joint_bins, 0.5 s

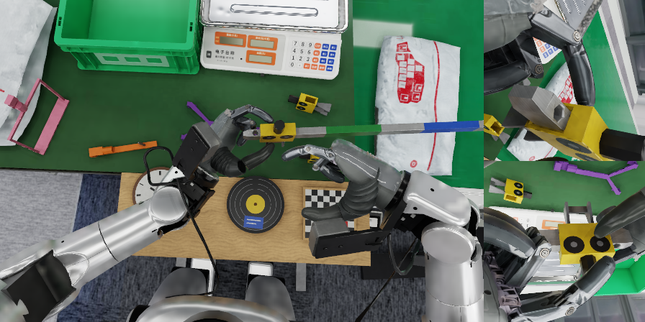R joints -20 -19 14 -124 20 55 -3, 302 -98 340, -15 69 -70, 88 42 23, 74, tips 78 109 125, 71 169 132, 26 100 80, 22 99 84, 8 124 87. L joints -30 1 -60 -75 29 21 -21, 387 -51 297, 12 -98 18, -99 -12 0, 33, tips 41 -130 117, 23 -141 147, -11 -109 87, -17 -112 85, -26 -133 88. Camera 209 -22 908, 20 2 -98, 9 -100 0

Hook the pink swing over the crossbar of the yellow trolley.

128 128 128 128 128 128 128 178 128 128 128 128 128 128 128 128 128 128 128 128 128 128 128 143 172 144 68 125 127 155 90 128 128 128 128 128 128 128 128 128 128 128 128 128 128 128
